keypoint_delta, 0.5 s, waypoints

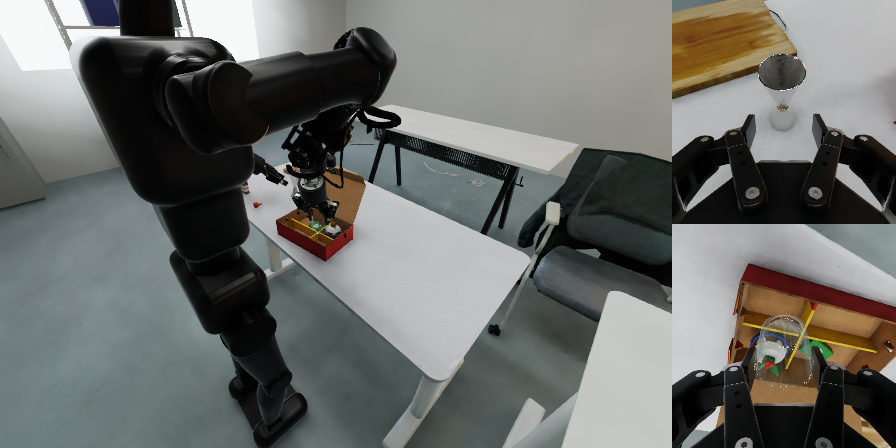R -46 472 692, 9 94 33, -93 -4 37, 51. L -218 514 1045, 72 64 29, 37 0 -93, 62. Camera 602, 1 58 82, 100 -1 0

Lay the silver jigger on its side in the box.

R497510503462499516538502486 L502510507502496506506496497
